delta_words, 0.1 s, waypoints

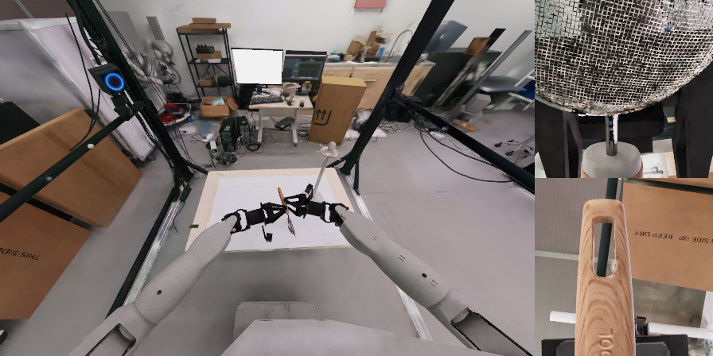R 80 547 336, -97 -2 25, 1 99 11, 51. L 68 546 302, 97 -4 25, 0 99 17, 22. Base. Camera 825, 0 76 65, 100 0 0

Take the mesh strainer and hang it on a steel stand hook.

R right 1 up 3 away 4 tipaway 1 cw 1 open 1 L near 1 tipaway 0 close 22 B499500500
